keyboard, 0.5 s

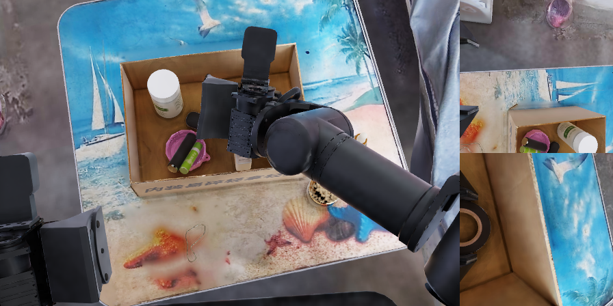R 40 963 382, 7 85 53, 99 0 -13, 58. L -230 805 119, -5 91 41, 99 0 13, 64. Camera 985, 0 96 27, 100 0 0

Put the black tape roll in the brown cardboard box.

R> a1 r1 z15
